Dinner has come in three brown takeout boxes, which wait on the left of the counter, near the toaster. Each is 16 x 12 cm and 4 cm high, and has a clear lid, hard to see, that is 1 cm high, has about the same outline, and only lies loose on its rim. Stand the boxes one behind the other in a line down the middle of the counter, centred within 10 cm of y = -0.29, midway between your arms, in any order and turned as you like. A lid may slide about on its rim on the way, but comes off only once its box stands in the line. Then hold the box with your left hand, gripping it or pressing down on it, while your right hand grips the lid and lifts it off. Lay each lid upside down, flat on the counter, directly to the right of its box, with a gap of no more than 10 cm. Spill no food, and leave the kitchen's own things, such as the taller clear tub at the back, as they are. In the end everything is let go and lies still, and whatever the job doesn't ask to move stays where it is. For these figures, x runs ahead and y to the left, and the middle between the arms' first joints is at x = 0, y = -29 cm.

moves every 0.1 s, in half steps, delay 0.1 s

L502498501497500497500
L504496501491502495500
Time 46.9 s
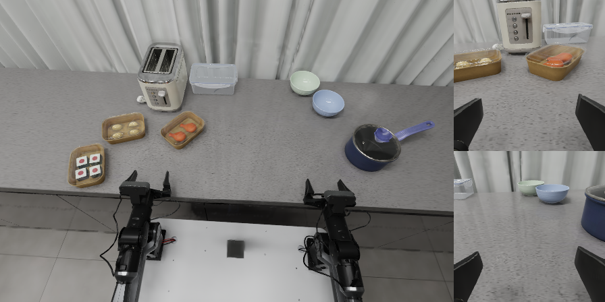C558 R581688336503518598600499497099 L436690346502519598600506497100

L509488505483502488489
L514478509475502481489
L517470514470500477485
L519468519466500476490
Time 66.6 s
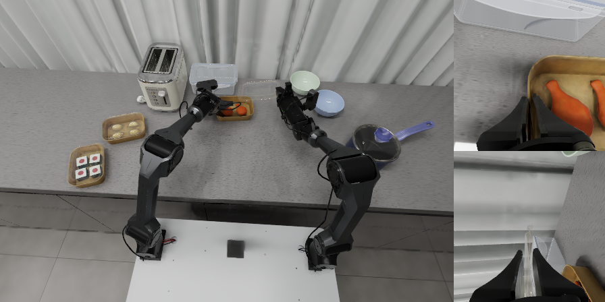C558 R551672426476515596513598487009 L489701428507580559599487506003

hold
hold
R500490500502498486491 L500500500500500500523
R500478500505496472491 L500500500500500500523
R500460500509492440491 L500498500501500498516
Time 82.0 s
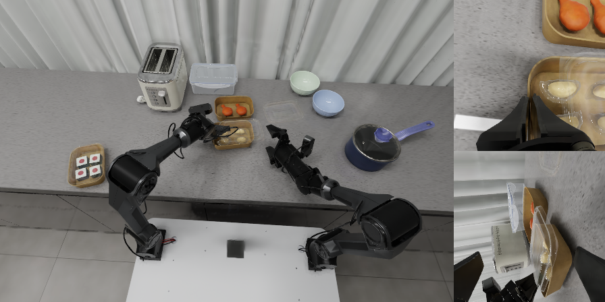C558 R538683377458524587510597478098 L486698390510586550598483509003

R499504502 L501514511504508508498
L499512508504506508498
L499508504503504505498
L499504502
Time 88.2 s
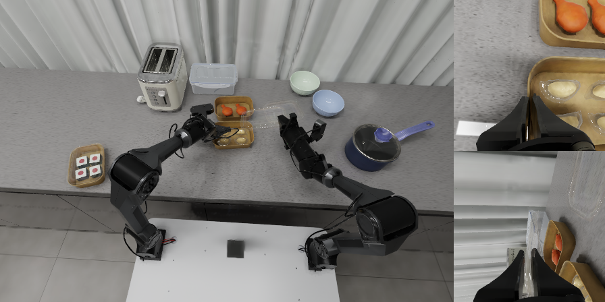C558 R548671390471515595513598488006 L487700392510585552599485506003

hold
R500488500505496485495 L498502499497500501522
R500478500507494471495 L498504499497500501522
R501458498514488439495 L498500499500500500516
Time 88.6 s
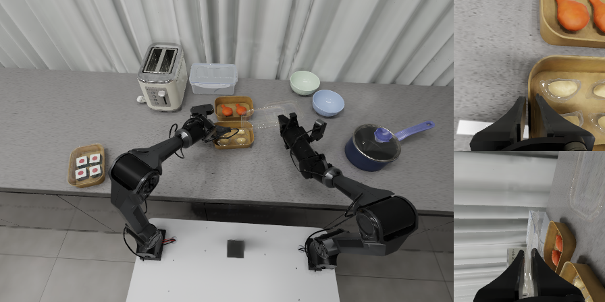C558 R548669391471514595517598491006 L486702391509586550599487506022

R501446496517482415495 L501484504
R502448494518480394495 L498466506
R504458495518480386495 L498452506
R504476493513482382495 L492428506
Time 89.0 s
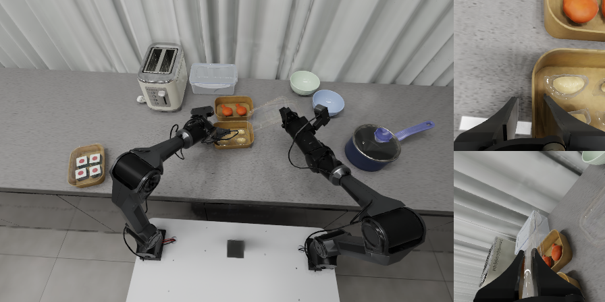C558 R548659391468518593563578506006 L486702391508587549599487506025

R508488494511484382495 L484408503505496497500
R508504494507484382495 L464402494508488496500
R506516494505484382495 L444402486508480494500
R504532493501482382495 L414420472508468494500
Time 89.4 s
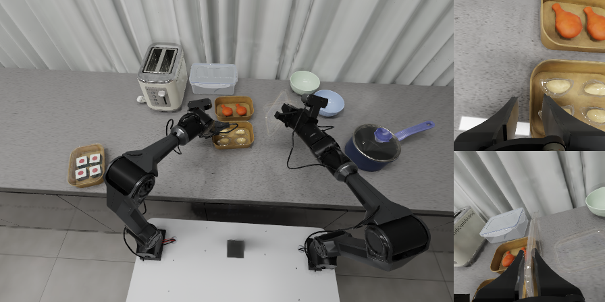C558 R549655390473530591595524520006 L483689389508586551599486509025

R507542492496482383495 L394434465508460494500
R507558492492482382495 L375458457507456498494
R510572495488482382495 L368476453504456501494
R513588498484482381495 L364490451503456503494
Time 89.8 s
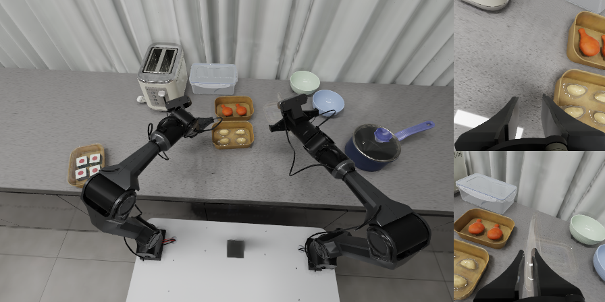C558 R547658389481541589590471533006 L468681383500584554594482528021

R515596499482480381495 L364496451503456503500
R520604498480480382495 L366502452503454505500
R522608497480482382495 L368504453501452504500
R527606496482488401495 L372506454501452504495
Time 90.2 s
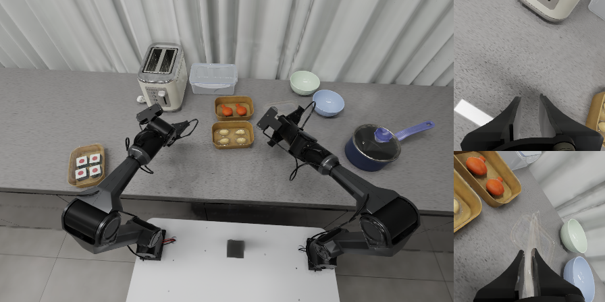C558 R544674388496556583543426552006 L445680374486583554583480553017

R533602496486494420495 L376508453500450506495
R537590495492502449495 L382510455498452506500
R544580493496510467495 L384512456496450507500
R544556493499514479495 L389514459496452507500
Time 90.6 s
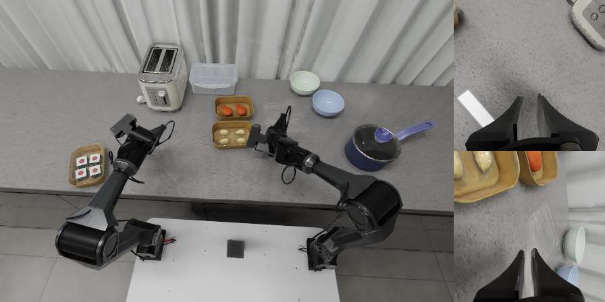C558 R542686388504560580517421559006 L429680367474583550568479571013

R541536497501516484495 L392514458493452508500
R541518497501516484540 L395514459493450508500
R544512493501516484540 L398512458491450508500
R545510490501516484540 L400512459491450508495
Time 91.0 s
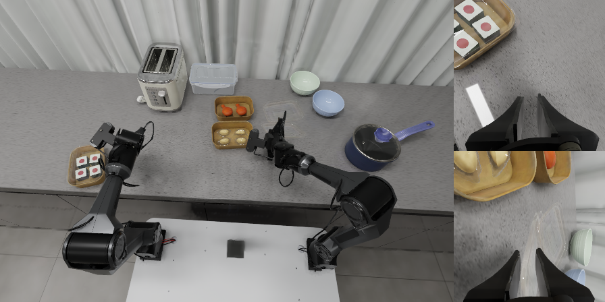C558 R542691388503561579515421559025 L413681360461583540547480586013

R546510488501516484535 L402512457489450507495
R547510486501516484521 L404514458487452506500
R547508486501516484508 L404516458484452505500
R547506480499516485500 L407512461485452506500
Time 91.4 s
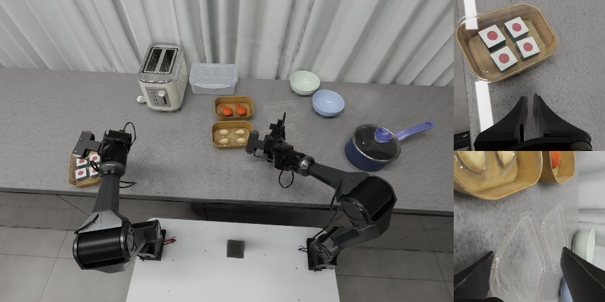C558 R542693387503562579515422561069 L398683353451583526519482596005

R549502474494514485500 L411508464485454506500
R550502464488514486500 L428506470488464504496
R550504457483512486500 L443506475488472504500
R548508455479512487500 L461506483488484504500
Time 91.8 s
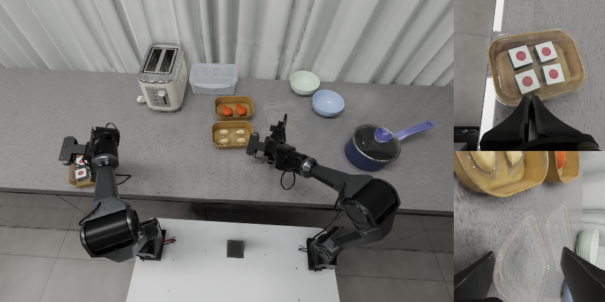C558 R541692384502564576514424564069 L388683349447583514500483599000

R548512455477512486500 L472504489488490504500
R550514462480512485500 L480504491488494504500
R550512468484514484500 L482504490489496503500
R547508480488514486500 L482504490489496503500
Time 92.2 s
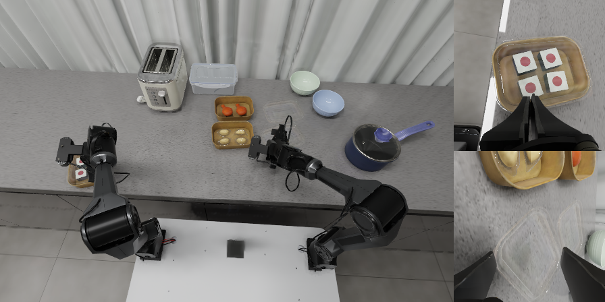C558 R542693378501572570513431571069 L386683348446583512496484599000

R545508485492514485500 L484504491489496503500
R544508489494514485500 L487504494491498503500
R545510492494514485500 L491502495495498503500
R545510492494514485500 L495500496
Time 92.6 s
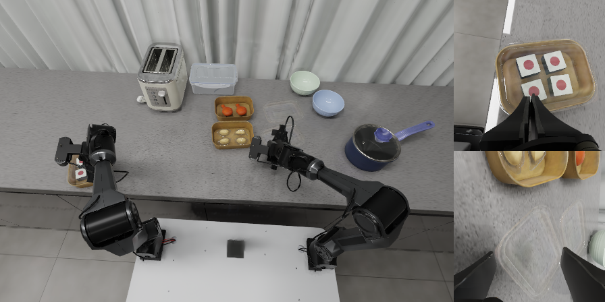C558 R542693377501572569512432572069 L384684348445583508495487599000

R545510492494516485500
R539508492496514488500
R530506493497510491500
R521504494498506493500
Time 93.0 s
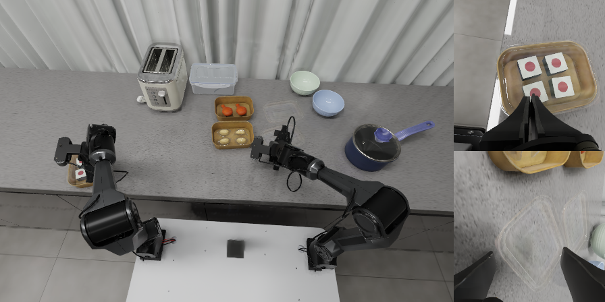C558 R546693377506573568513432572069 L384684347445583507495488599000

R514504496499504496500
R509504497
R505506497
R503506497
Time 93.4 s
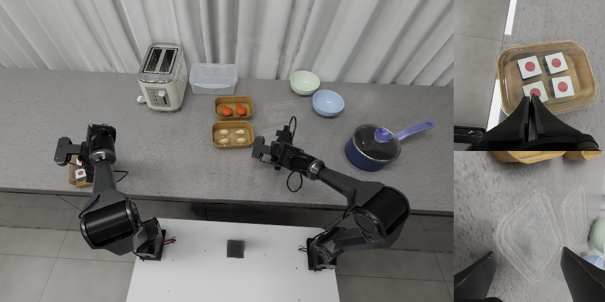C558 R548693377509573568513432572069 L384684347445583507495488599000

R501504498
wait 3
L495506490496496501500
L490510478494492500500
L481522456488484498500
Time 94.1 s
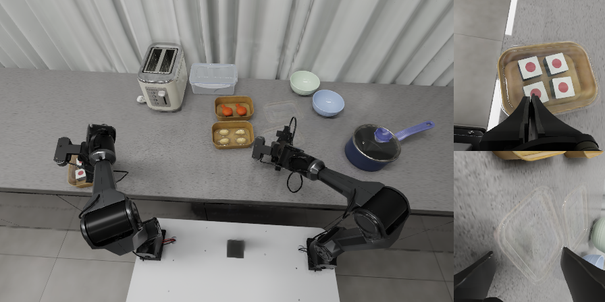C558 R548693376509573567513432572069 L383684346444583506493489599000

L476532439484478497500
L472540430482476496500
L472540430483476494500
L481538448485482495500
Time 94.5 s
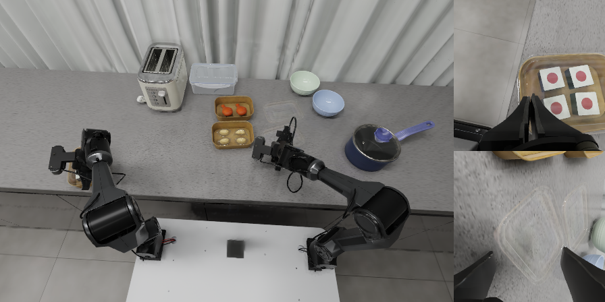C558 R548693376509573567513432572069 L379687338445583495482494598000

L490538465489488496500
L497534482492494498500
L499530489
L501520496
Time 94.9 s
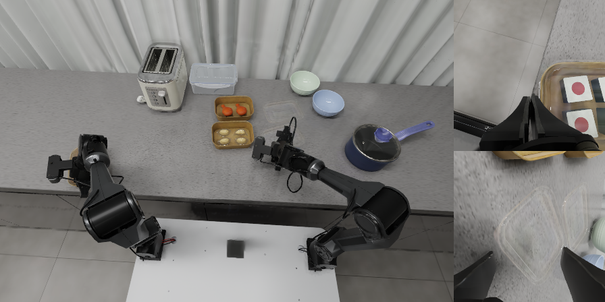C558 R548693376509573567513432572069 L377692333447584486475500597000

L501514496
L504510495
L504510495
L504508495
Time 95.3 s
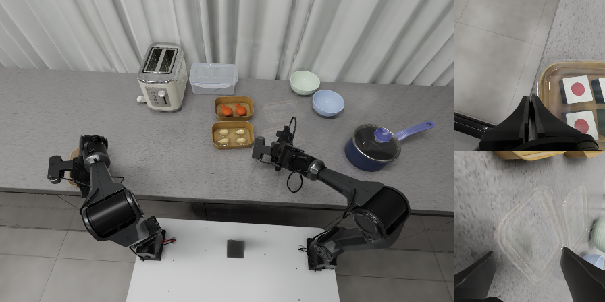C558 R548693376509573567513432572069 L376693333447584487475499597000

L504508495
L502508494
L501504496
L501502498500500500540
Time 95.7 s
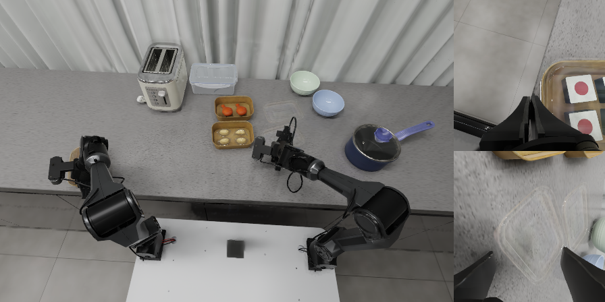C558 R548693376509573567513432572069 L377694332447584486475501597000

L500500500500500500540
L500500500500500500540
L500500500500500500540
L501502503502500501540
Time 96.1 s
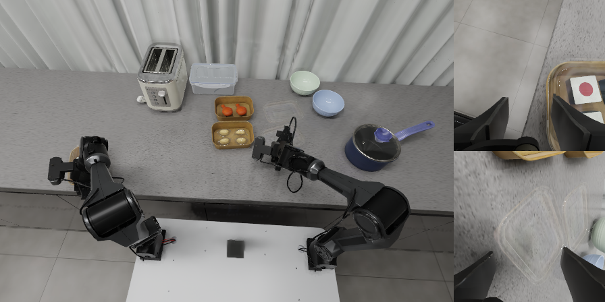C558 R548693376509573567513432572069 L376694332447583485475501597052

L503502503501502498529
L504502501501502498512
hold
hold
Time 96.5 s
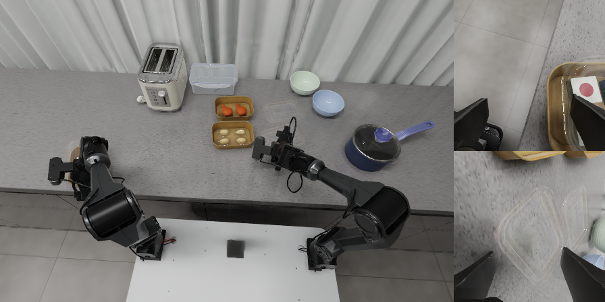C558 R548693376509573567513432572069 L376694332447583485475501597088

hold
hold
L501502504504500501491
L497504510506500502491
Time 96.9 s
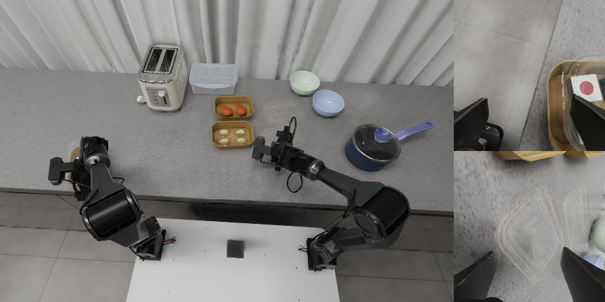C558 R548693376509573567513432572069 L377694332447584486475501597086

L492506516511500504474
L491510522515498505478
L489518522517498506472
L489524520517496506482
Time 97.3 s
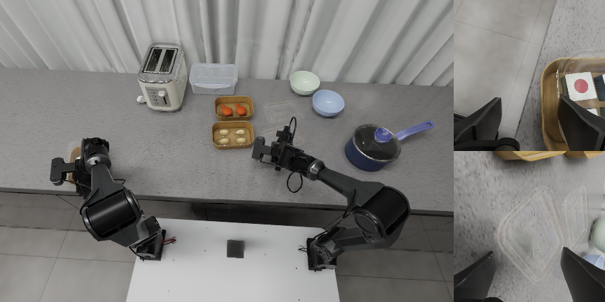C558 R548693376509573567513432572069 L377696335447584491476496597055

L489526515515498507479
L488526511513498506488
L489516507509498505493
L490508505505498504500
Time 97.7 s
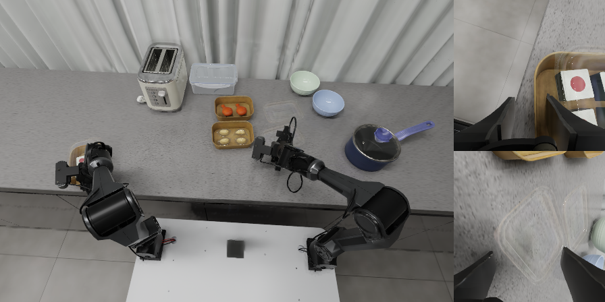C558 R548693376509573567513432572069 L376701337445583497476487596030

L492500504503498503470
L493498502501498503471
L494498500502498501485
L494498498
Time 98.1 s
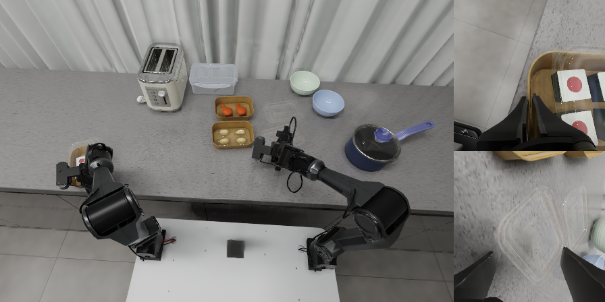C558 R548693376509573567513432572069 L376701338444583498476486596003

L496498499
hold
L497490501
L497484501
L499468502
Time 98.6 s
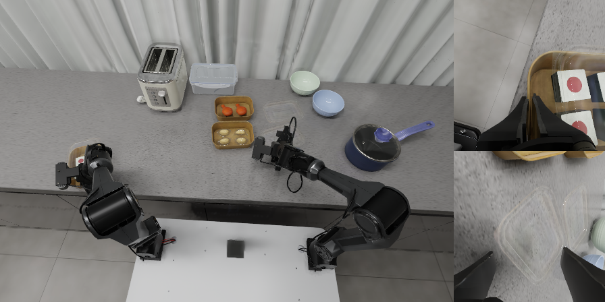C558 R548693376509573567513432572069 L375701337444583498476486596003

L499456502
L501454504
L501458504
L501468503
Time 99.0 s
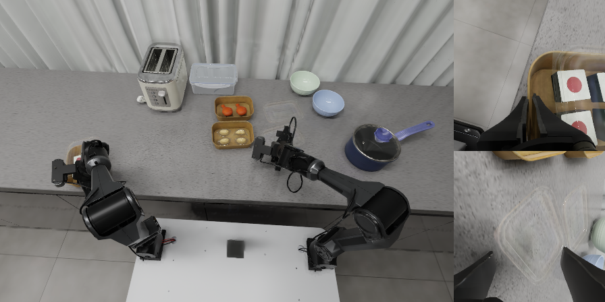C558 R548693376509573567513432572069 L375697337445583496476488596002

L501476503
L501482504
L501482504505500504499
L500482506505500504499
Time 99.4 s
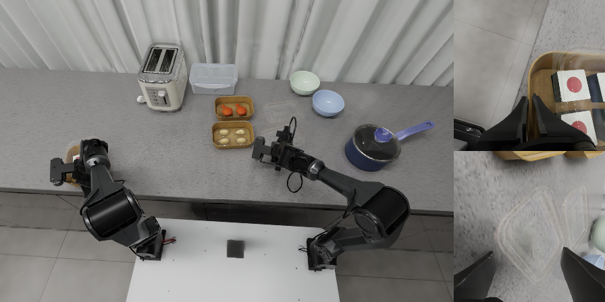C558 R548693376509573567513432572069 L375696337445583496476488596002

L501486504
L501492504
L501496503
hold
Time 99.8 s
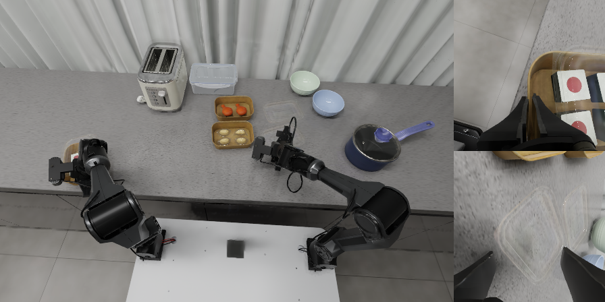C558 R548693376509573567513432572069 L375694337444583497475487596002

hold
hold
hold
hold
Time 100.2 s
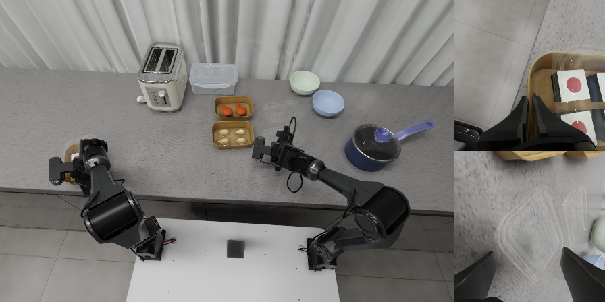C558 R548693376509573567513432572069 L375694337444583497475487596002

hold
L506500502500504500499
L511500504500508500499
L525500508500518500499
L539502511498526499499
L554504514499536497499
L562504516499542497499
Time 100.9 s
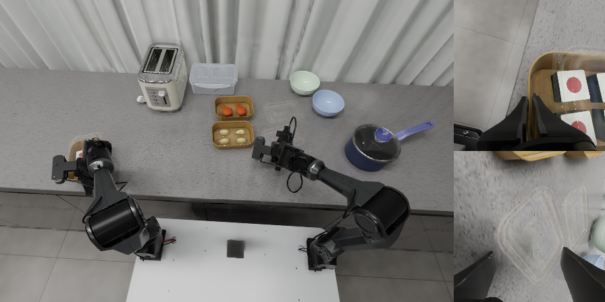C558 R548693376509573567513432572069 L379692339443582503484485598002

R501496498500504506500 L568504518499546497499
R499494496501506515500 L571506521498548499499
R496486488504514533500 L573506522498548499499
R493478483505522548500 L573506520496548499499
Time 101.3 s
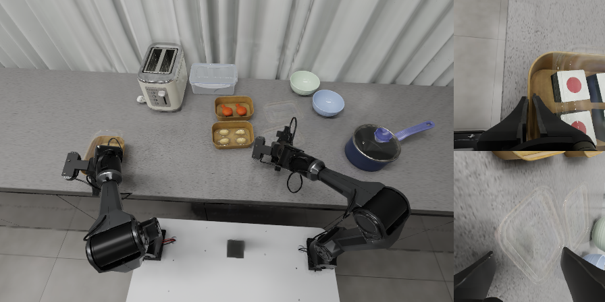C558 R548693376508574567516432572069 L390691342446582517508485599002

R488470479508530566505 L576506519497546497499
R487466477508534578505 L577508517497546497499
R483466474505536586506 L579508517496546499499
R480466472504536590500 L579508517496546499499
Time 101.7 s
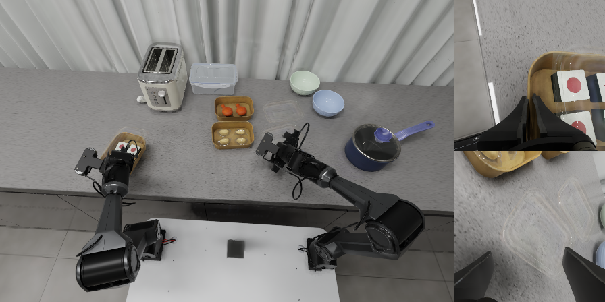C558 R548689371495572570553443563075 L404690345453582532535484592002

R475468473502536591500 L580508518496546499499
R475468473501536593500 L583508517496548499499
R473470474499534592505 L585508517496548501499
R473470474499534594505 L587510516496548501499
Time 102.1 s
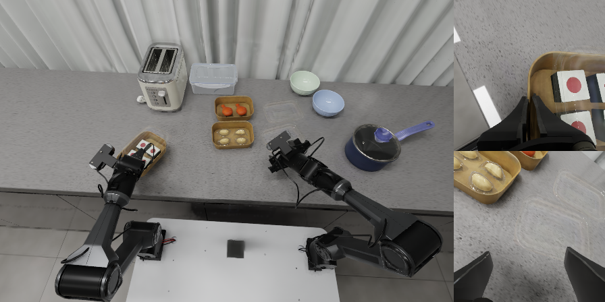C558 R547687366482567572581469549078 L416689347462582542555484582002

R470470475496532596506 L587510516496546501499
R470470475494530597500 L587508516497544501499
R470468475494528597505 L589508517497544501499
R470468475492528596500 L593506518497544501499
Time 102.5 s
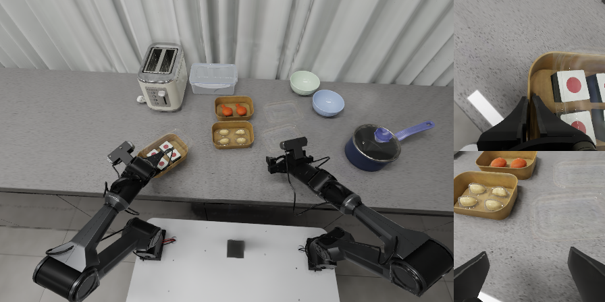C558 R545686359466559574594518529086 L432689349476583551577484562002

R473468479489528597500 L598504522499544502499
R473468481488528599500 L604504524499544504499
R473468481487526599506 L610508523499544504499
R473468481487522599506 L618510526501546503499
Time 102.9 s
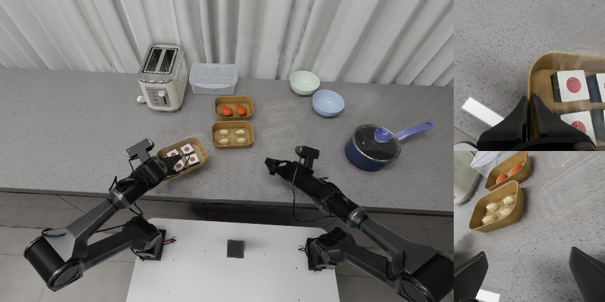C558 R543687354458550575583555510089 L446689350488583555588484544002

R473468479483520597506 L624514526501544503499
R471468478483518596500 L629516525502544501499
R473470481484514587500 L627522525500538500499
R476470484485514579500 L625528522500536500499
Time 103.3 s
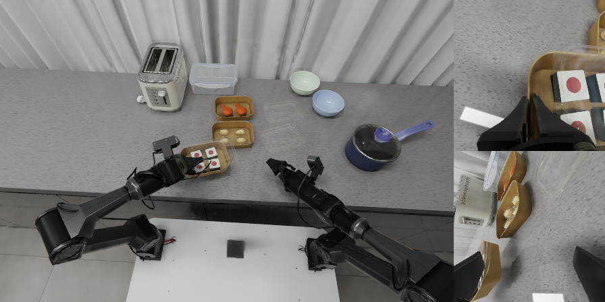C558 R541689348448540576549586489096 L465690353500583556596485523002

R484468492490512564500 L606536518502528501499
R487466500496510549500 L590542515502522501499
R493464508504506533500 L561542512503512499499
R494464511510504522500 L541538509501508498499
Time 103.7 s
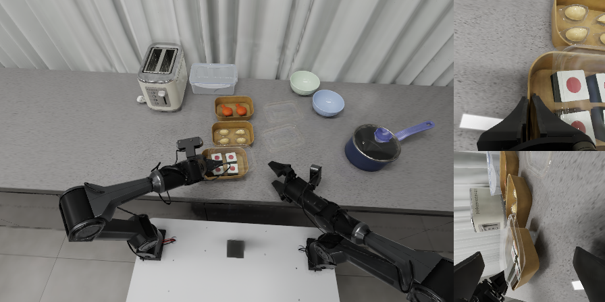C558 R539690344443534575523594476096 L480696355507583555599486509002

R494464513511504516500 L523530506
R496464513513502513500 L512526502
R497464516513504511500 L506520500
R495466515513502511500 L504516499
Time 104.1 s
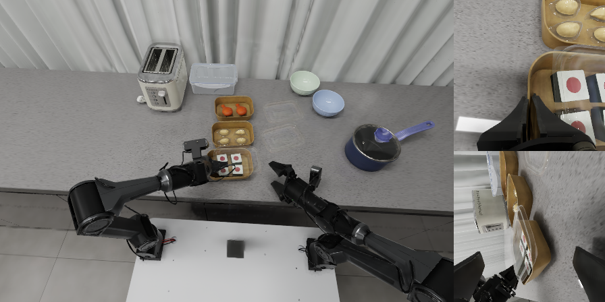C558 R539689344442532575520595474096 L484699356509582556599485507002

R496468513514502509500 L503514499
R496474511510502508500 L503512499
R498482508507502504500 L503512499
R499490504 L503512499
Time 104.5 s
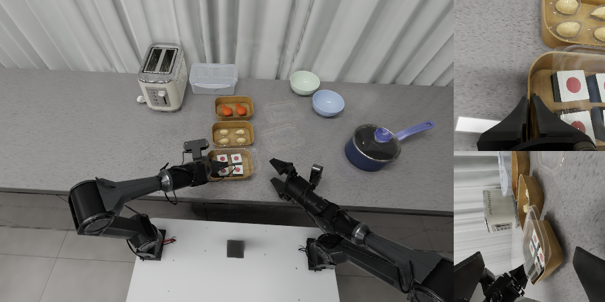C558 R538685345442526577516597480096 L484699357509582556599485507002

R497494503 L503510499
R496496501 L501506498
R496496501
hold
